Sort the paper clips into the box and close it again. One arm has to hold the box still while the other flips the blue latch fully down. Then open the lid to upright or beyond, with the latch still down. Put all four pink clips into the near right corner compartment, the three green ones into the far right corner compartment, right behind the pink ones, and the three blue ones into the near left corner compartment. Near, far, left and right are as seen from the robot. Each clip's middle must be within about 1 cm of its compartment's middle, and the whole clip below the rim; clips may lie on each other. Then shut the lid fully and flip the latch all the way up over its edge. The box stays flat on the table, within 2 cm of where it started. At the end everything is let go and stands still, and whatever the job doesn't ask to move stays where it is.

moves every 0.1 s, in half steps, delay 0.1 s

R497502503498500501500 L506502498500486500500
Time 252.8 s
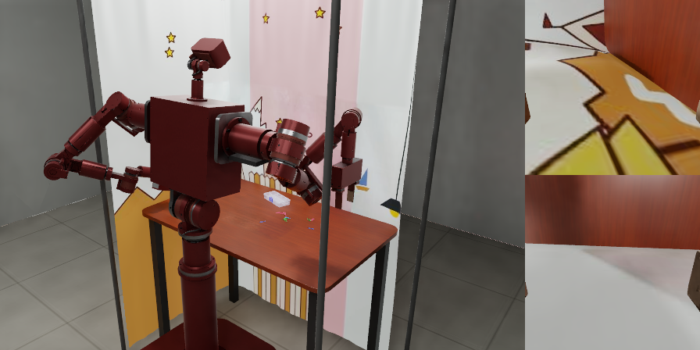C520 R571663617499600497562503579074e531645638 L408687752557535574478594473074e304647670

R494506508498500504500 L510504497502470499500
R489510515495500509500 L531508493496472498500
R482514520492500512500e491510495 L546510493492480499500
R476520525490498516500e486514493 L563516495487488497500
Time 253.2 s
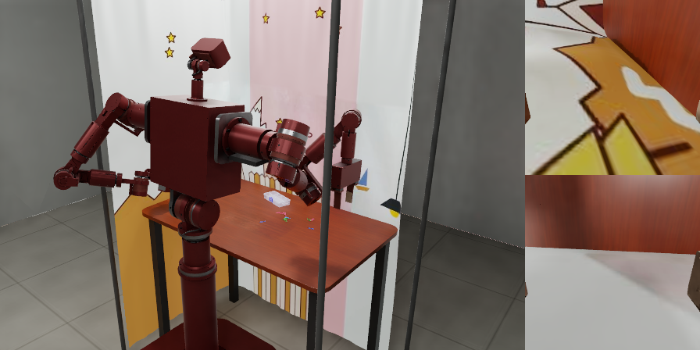C520 R570664618496600494562507578074e530645638 L412688751544536582482593469074e315656664

R475524529488498520500 L576520497483492498500
R468528534487498521500 L592522502479500499500
R464532538483498524500 L605524504475506498500
R462534542483498527500 L618526511470512499500
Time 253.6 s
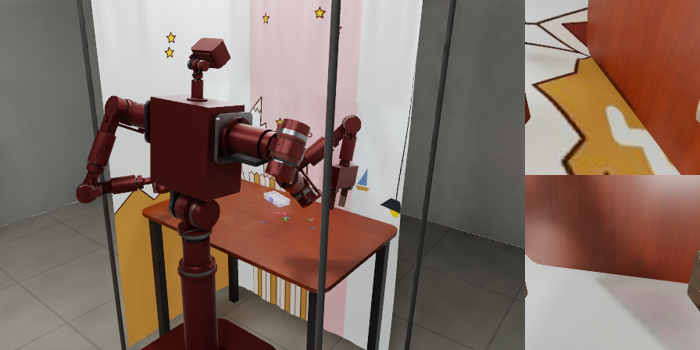C520 R563670625480596482559526577074e525646638 L432693751542548577483587455074e339672667

R459536544482498528500e487500500 L629526518468518503500
R457536546480496529500e494500499 L638524526465524505500
R457536546481496531500 L644522529462526508500
R460536546481498531500 L642518531459530510500
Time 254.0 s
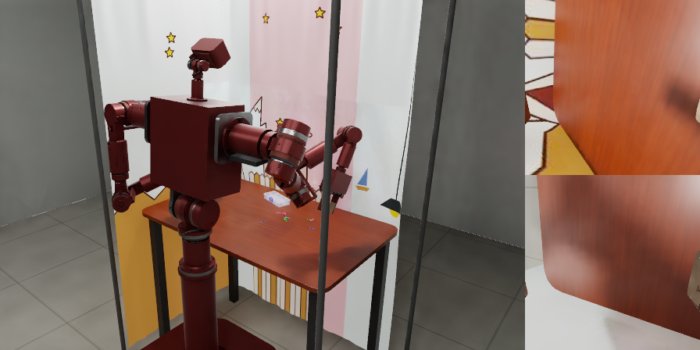C520 R555678635461586469550549572074e523645639 L460700755549568554470572437074e367681688

R460534546483498530500 L641516529458534512500
R460532543483498527500 L632510531456536513500
R463530541485498526500 L625506529455536514500
R468526537486498524500e534492500 L611502525453532513500
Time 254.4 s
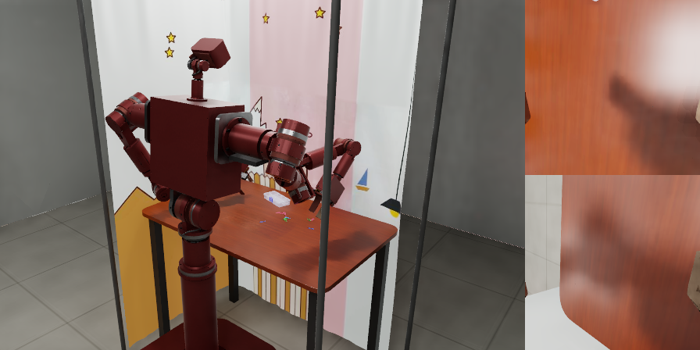C520 R547685643445572458538566565074e526642640 L488705761550585515446544429074e396674716

R470522533487498521500e540494498 L600502521455530511500e605392618
R476518525490498516500 L580498515461526509500e589390598
R481514521493500514500 L562494516465520508500
R486508514495500509500 L540494508471514506500
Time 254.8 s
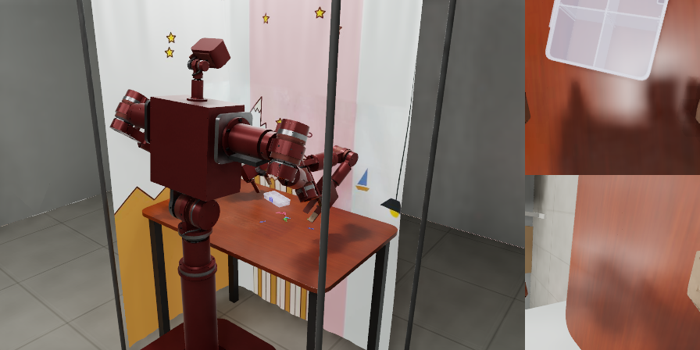C520 R542690649437561452529576559074e533640641 L505707764541589479429517431074e416654736

R490504510496500508500 L524490504478510502500
R495502507 L510494500487504500500
L506492501
R496498501
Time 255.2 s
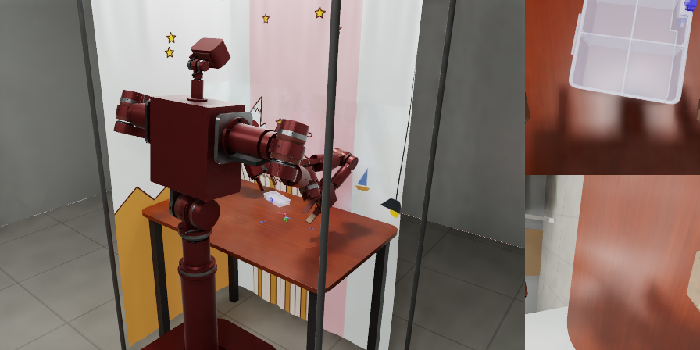C520 R542691650435559451526577558074e536639640 L508706765539587469426510433074e424641741

R496498501
hold
hold
hold
hold
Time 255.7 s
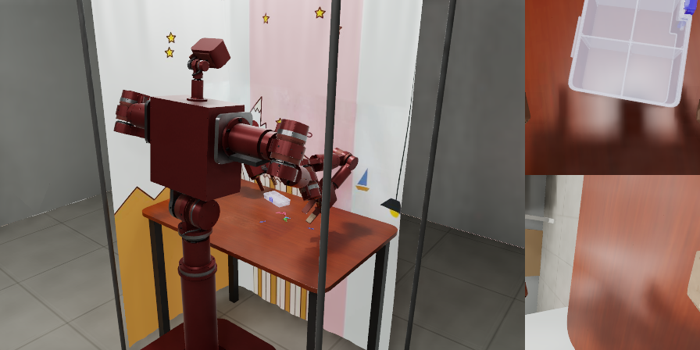C520 R542691650435559451526577558074e536638640 L508706764540586469426510433074e424641741

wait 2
R499502498e500500500
R498510494494500502500e509500498
R492522491487500506500e523498494
R487530487485500507500e534498490
R481530490486498509500e537498488
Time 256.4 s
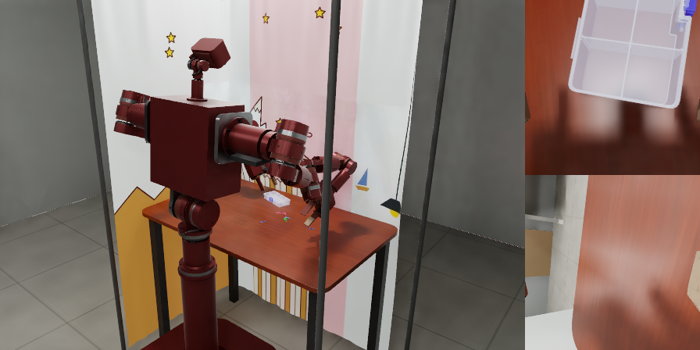C520 R540694649434553448524582553074e539638640 L508706764540586469426510433074e424641741

R475530495490494510500e544498484
R471526503496492508500e546498483
R470520514504494505500e543498483
R474512524510496502500e537498482
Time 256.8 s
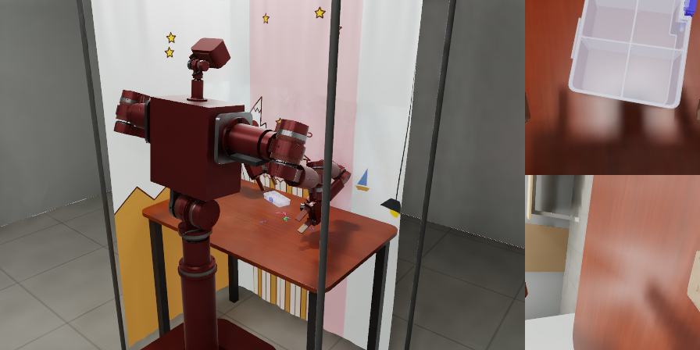C520 R534700649433547442517585549074e547637637 L508706764540586469426510433074e424641741

R474504532514496501500e543502477
R478498533516498500500e552504472
R483496530514500499500e571508460
R491496520509500498500e602510444
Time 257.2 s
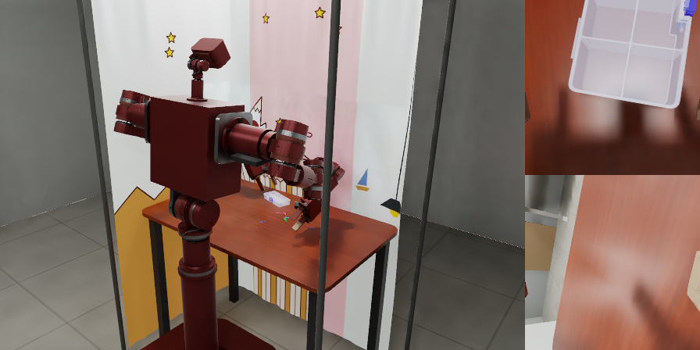C520 R529700656434552446516580558074e544637639 L508706764540586469426510433074e424641741

R496498508e624508437
Re630510434
Re630510434
Re631510433
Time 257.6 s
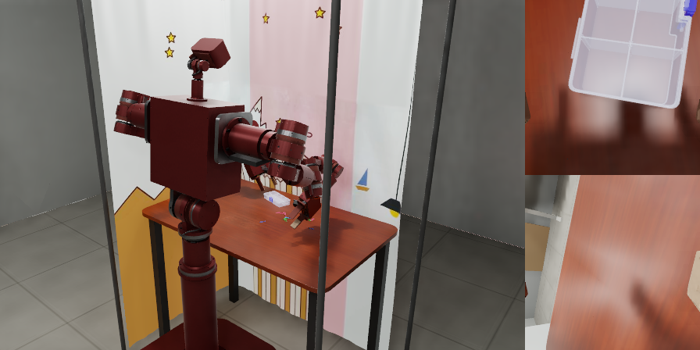C520 R528700657434553447516579559074e541637640 L508706764540586469426510433074e424641741

Re631510433
R500502497e503500497
R495504488494500502500e509502495
R489506480488498505500e524504491
R488506473487496506500e530506486
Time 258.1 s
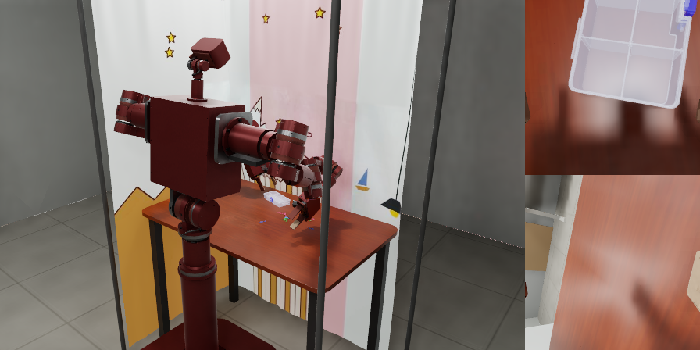C520 R527700655433550444514582556074e543637639 L508706764540586469426510433074e424641741

R487506469485496504500e529510481
R487504472488496502500e532514476
R486502480494494502500e538518471
R491500489500494500500e540520467
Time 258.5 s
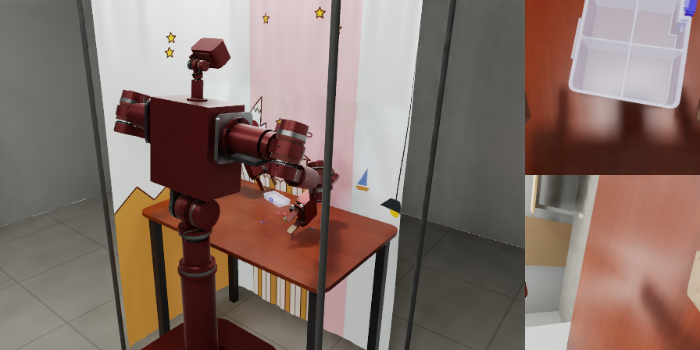C520 R524701649435543438510587549074e551639634 L508706764540586469426510433074e424641741

R496498498506496495500e545524460
R500498510513500494500e542522460
R507496518515502493500e534516466
R511494522516504492500e527514473
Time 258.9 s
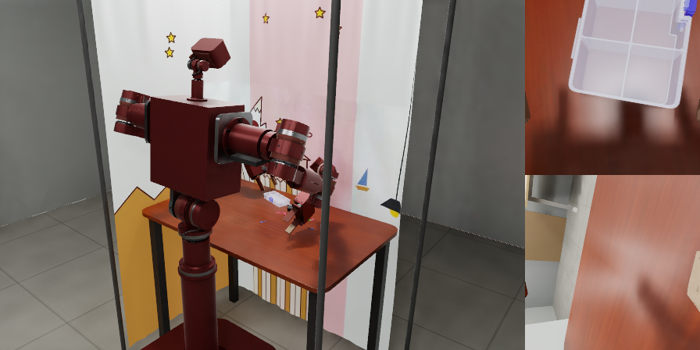C520 R524700650437550440514583554074e559642628 L508706764540586469426510433074e424641741

R515492524516506492500e524514472
R515494521515508493500e519510479
R509498514509506495500e511506485
R505500506e502502496
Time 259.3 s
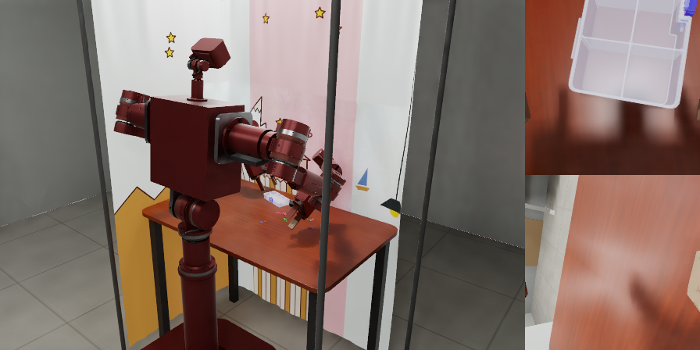C520 R526699654438558447520577561074e563644624 L508706764540586469426510433074e424641741

hold
hold
hold
hold
hold
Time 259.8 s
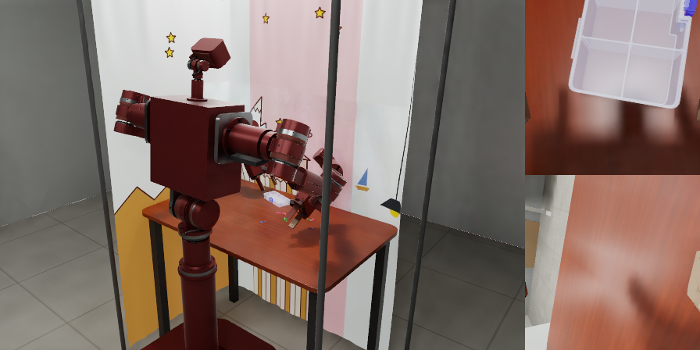C520 R526699655438559448520576562074e563644623 L508706764540586469426510433074e424641741

hold
R496500508503500497460 L499502498
R496502517506500495460 L500502497
R492504538515502490460 L502504496
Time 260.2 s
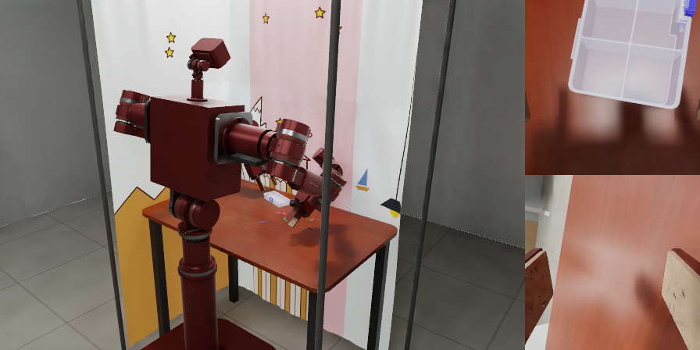C520 R526699656438560449521575562044e563644623 L508706764540586469426510433074e424641741

R489504553524504485462 L501506494499500498500
R486504571530504480480 L501508494
R482506585535506476500e485506507 L502508493497500497500
R478506602542506473500e478512508 L502508493
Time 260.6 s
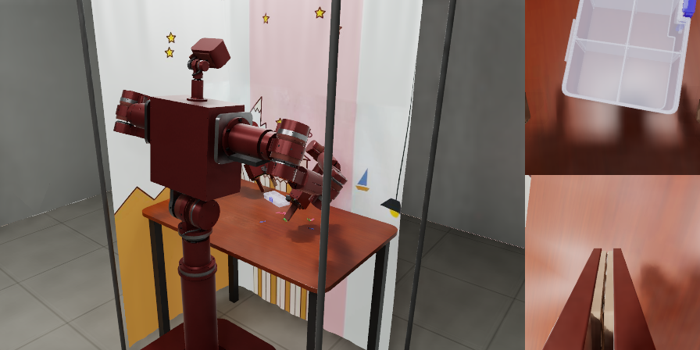C520 R523700668446576463532559574000e563643624 L508707763540586468427510433074e424642741

R475508611548506471500 L501510494
R474508620551506468500 L501512494499502498500
R473508624553508467500 L501512494
R469506626554508465500 L500512497
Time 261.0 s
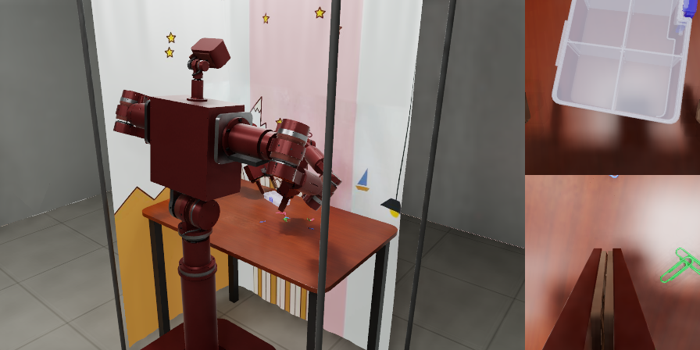C520 R518702693465593497546520587000e558645626 L508709762541585467426510433074e424643740

R471506628554506465500e445524515 L502512499
R473504621551506468500e435530512 L502512499
R472504614548508471500 L502512499e494500505
R475504601542506473500 L502510499e492500506
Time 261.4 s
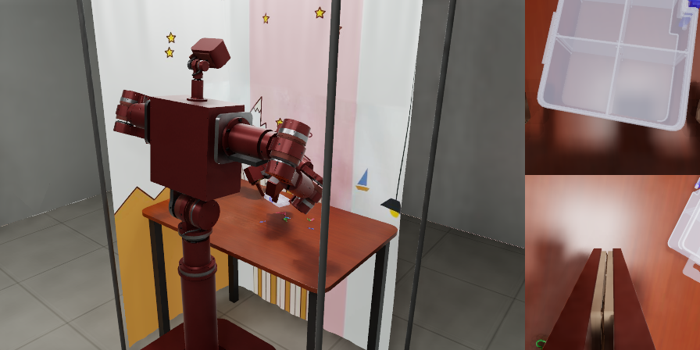C520 R513703720489593536550474582000e548649629 L509712761541585467426510433074e424643740

R475502593539504475500 L500508500
R480502576533504480500e429528499 L500506500
R484502562527502483500e428530495 L499504498
R486504540517502489500
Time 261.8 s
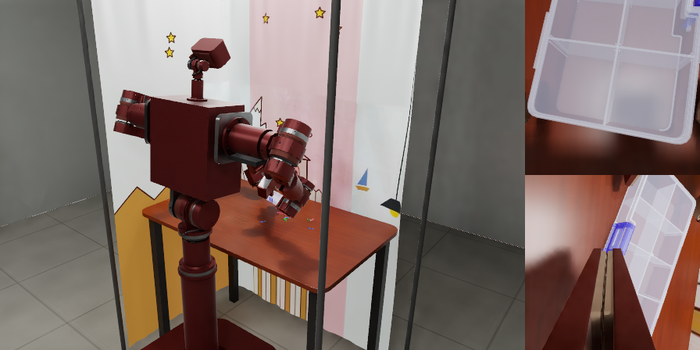C520 R508704740507579561545442568000e535653630 L509713761542584466426510433074e424642740

R491500523511502494500
R496500511506500498500
Re486508496
Re488508495
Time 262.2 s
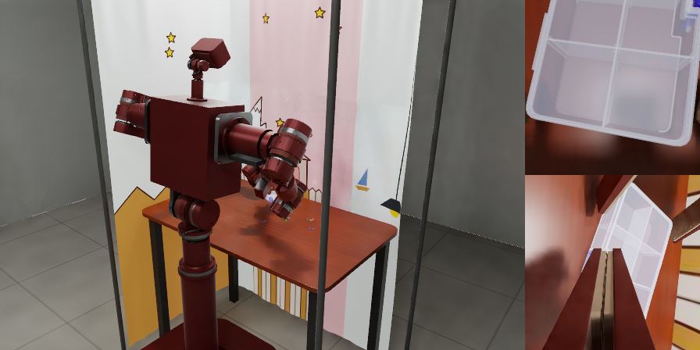C520 R507704743510575565544438565000e530654630 L509713761542584466426510434074e424642740

hold
hold
hold
L500500500499498498500
L497500500
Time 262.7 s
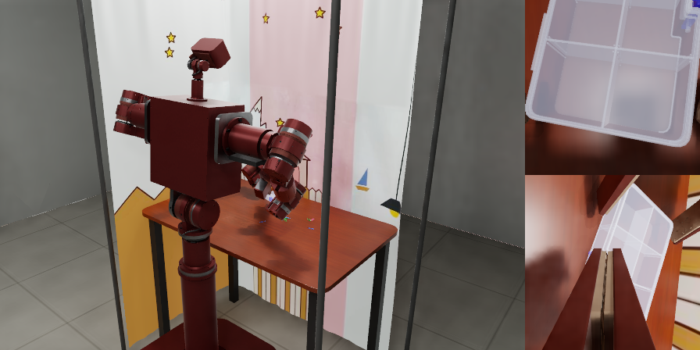C520 R507704743509575565544438565000e529655630 L509713761542584467426511433074e424643740

L492502499496496501500
L490502498493494504500
L489502499491494502500
L492502499493494501500
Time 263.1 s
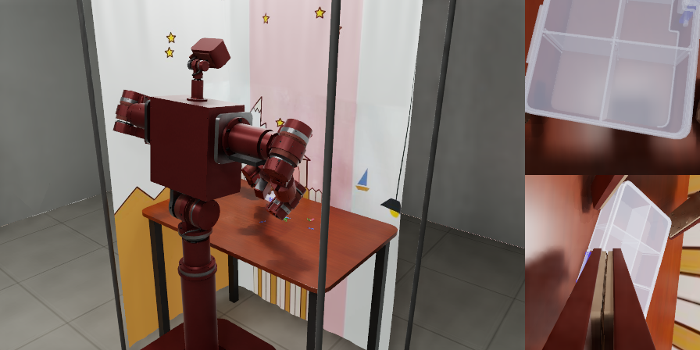C520 R507704743510575565544438565000e529655630 L507714761542583464428507431074e423644741

L493502501496494501500
L494500499496496501500
hold
hold
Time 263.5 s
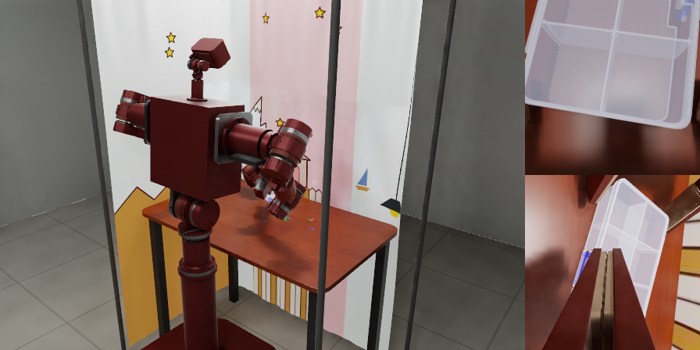C520 R507704743510575565544438565000e529655630 L506714761542583463430504429074e422644741

hold
hold
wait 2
L500500500500500500478
L500500500500500500478
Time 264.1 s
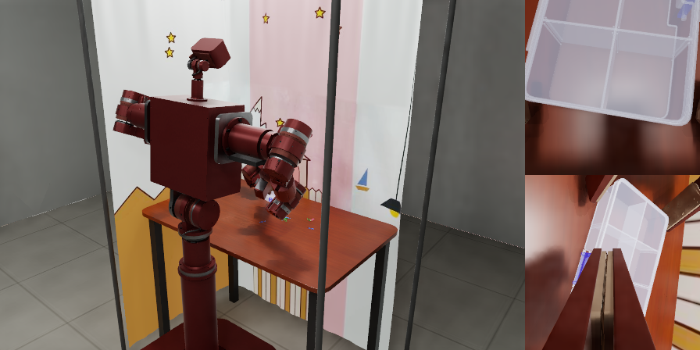C520 R507704743510575565544438565000e529655630 L506714761542583463430504429066e422644741

L500500500500500500486
L500500500500500500486
L500500500500500500486
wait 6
L500500500500496500490
L499500498500494500490
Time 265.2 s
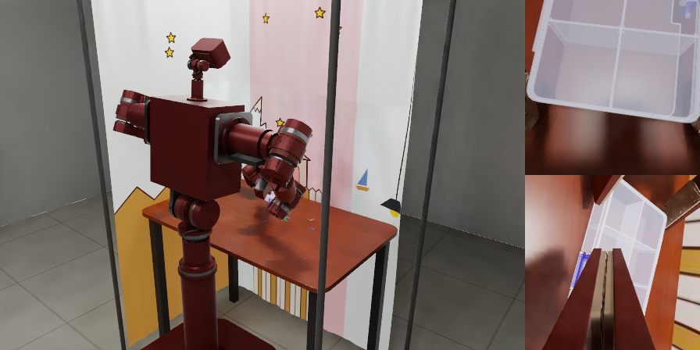C520 R507704743510575565544438565000e529655630 L506714761543583463431504428066e421645741

L497502500500490500490
L499502498500484500490
L499502498500488500490
L497502500500492500490
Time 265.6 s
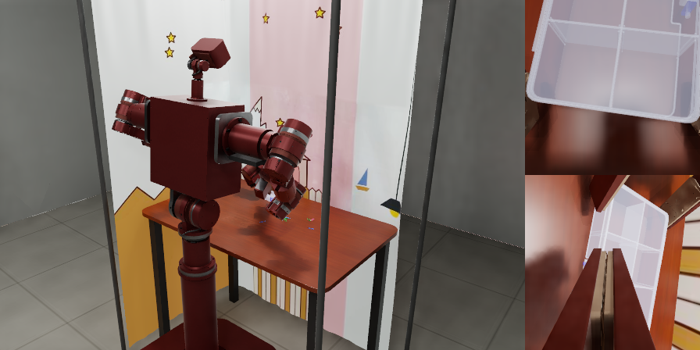C520 R507704743510575565544438565000e529655630 L506714760546582466437503422066e418650740

hold
hold
hold
hold
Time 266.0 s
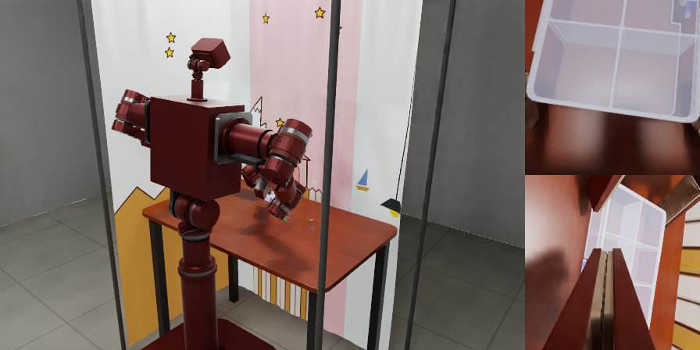C520 R507704743510575565544438565000e529655630 L506714760547582467439503421066e417651739

L502498499500500500514
L500500500500500500506
L501500502501508502500
L501500502504516505500
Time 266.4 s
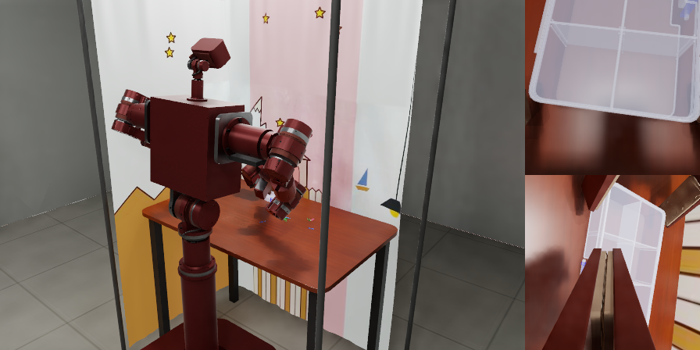C520 R507704743510575565544438565000e529655630 L505714761545583467437504422073e418650740

L503496503504514505500
L503496500501514504500
L503496500500508503500
L503494500
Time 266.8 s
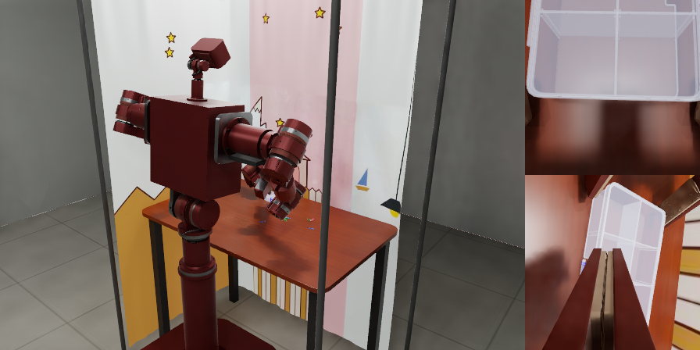C520 R507704743510575565544438565000e529655630 L506714761539585464430503429072e423643741

hold
hold
hold
hold
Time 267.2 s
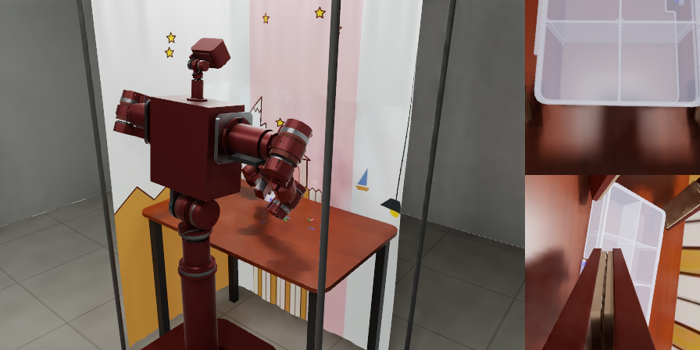C520 R507704743510575565544438565000e529655630 L506714761540585464430503429072e423643741

R504502502499502498500 L500500500500500500479
R509506505 L500500500500500500479
R513510510500502497500 L500500500500500500488
R519514513e483500504 L500500500500500500488
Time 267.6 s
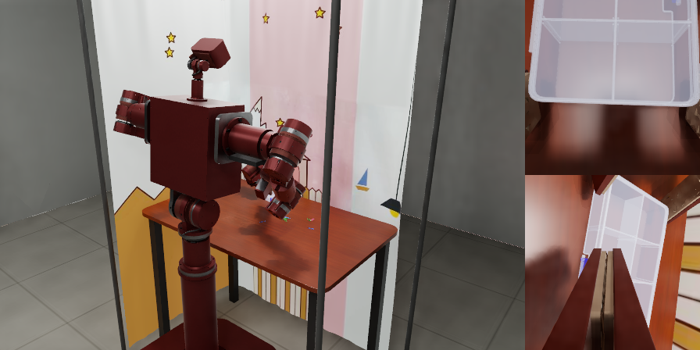C520 R509705743511575565544438565000e528654630 L506714761540585464430503429064e423643741

R517514514499502496500e487496506 L500500500500500500488
R515514511
R509508508 L500504500
R503508503 L498506501
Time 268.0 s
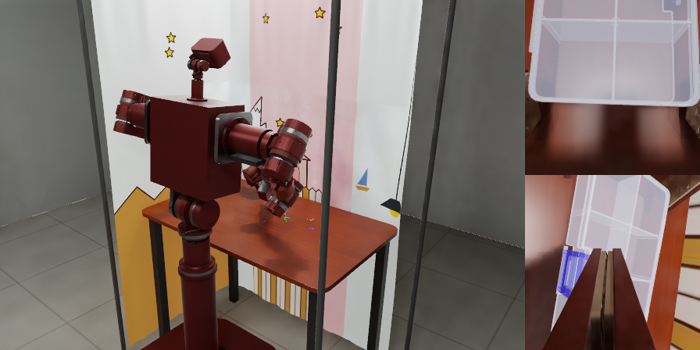C520 R512708746514575564543437565000e527653632 L506714761540585464430503429064e423643741

R501506502 L498506501
R501506502 L497506500
R500506500 L497504500
hold
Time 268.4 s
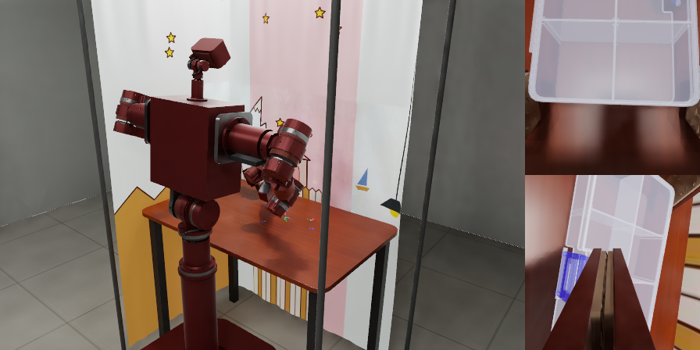C520 R512709746514575564543437565000e527653632 L506714761540584464430503429064e423643741

hold
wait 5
R497500500
R496500498
R491500492
